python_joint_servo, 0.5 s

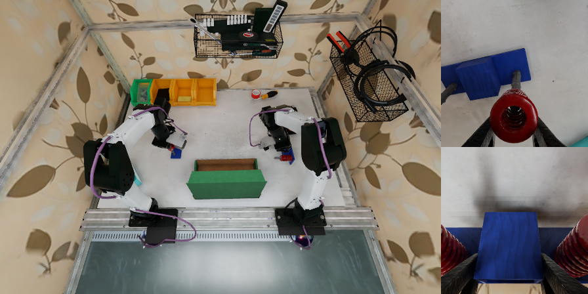R joints 17 112 76 -66 26 -72, 313 -286 62, -5 -47 -88, 100 1 -6, 44. L joints -9 96 73 -64 0 97, 305 257 115, 5 0 -100, -96 27 -5, 28. Camera -114 -4 840, 49 3 -87, 0 -100 -4
right.servo_j([0.298, 1.957, 1.329, -1.159, 0.457, -1.251])
right.gripper.move(0.044)
left.servo_j([-0.163, 1.679, 1.272, -1.117, 0.007, 1.692])
left.gripper.move(0.028)

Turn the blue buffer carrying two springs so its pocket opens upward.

right.servo_j([0.296, 2.004, 1.296, -1.057, 0.574, -1.232])
right.gripper.move(0.000)
left.gripper.move(0.000)
